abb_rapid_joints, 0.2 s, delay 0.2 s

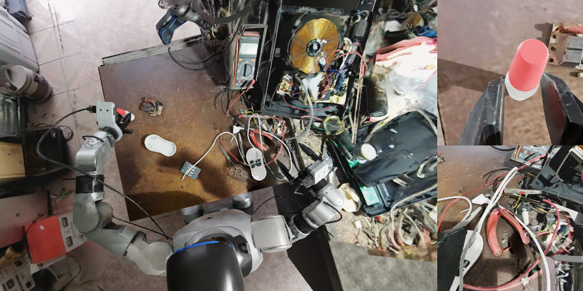R joints 18 -15 -72 -39 22 46 82, 161 -287 106, 90 35 -27, 35 -94 -4, 82. L joints -85 65 -75 30 -87 43 -9, 434 206 58, 65 -23 -72, -32 -95 1, 23. Camera 199 -59 705, 8 -3 -100, -26 -96 1
T_ROB_R: MoveAbsJ [17.9,-15.3,-71.9,-38.8,21.5,46.5,82.1], vmax, fine, tool0;
T_ROB_R: g_MoveTo 82.2;
T_ROB_L: MoveAbsJ [-84.7,64.6,-75.1,29.8,-86.6,42.6,-9.4], vmax, fine, tool0;
T_ROB_L: g_MoveTo 23.5;

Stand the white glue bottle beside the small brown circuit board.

T_ROB_L: MoveAbsJ [-83.2,63.6,-75.7,30.9,-85.5,40.4,-9.9], vmax, fine, tool0;
T_ROB_L: g_MoveTo 13.4;
